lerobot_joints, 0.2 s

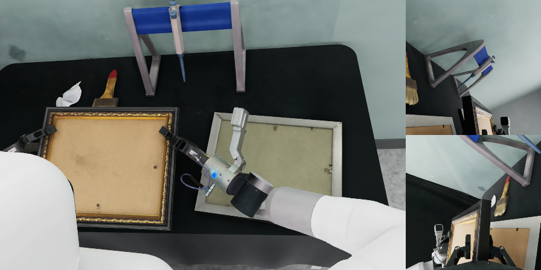R joints 47 44 -95 -94 125 -20 24, 440 19 145, 60 80 -1, 31 -24 -92, 24. L joints -36 76 80 -76 -123 9 -62, 432 318 161, 63 -77 -4, -31 -30 90, 22. Camera 11 -208 875, 50 17 -85, 9 -99 -14
{"right_j1.pos": 47.2, "right_j2.pos": 43.6, "right_j3.pos": -94.8, "right_j4.pos": -94.4, "right_j5.pos": 124.6, "right_j6.pos": -19.9, "right_j7.pos": 24.1, "right_grip.pos": 35, "left_j1.pos": -36.3, "left_j2.pos": 75.7, "left_j3.pos": 80.4, "left_j4.pos": -75.5, "left_j5.pos": -122.9, "left_j6.pos": 9.3, "left_j7.pos": -62.1, "left_grip.pos": 32}

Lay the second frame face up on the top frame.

{"right_j1.pos": 45.9, "right_j2.pos": 39.8, "right_j3.pos": -93.7, "right_j4.pos": -93.0, "right_j5.pos": 124.2, "right_j6.pos": -21.8, "right_j7.pos": 18.3, "right_grip.pos": 0, "left_j1.pos": -36.0, "left_j2.pos": 73.7, "left_j3.pos": 80.9, "left_j4.pos": -72.1, "left_j5.pos": -123.5, "left_j6.pos": 10.3, "left_j7.pos": -59.7, "left_grip.pos": 0}
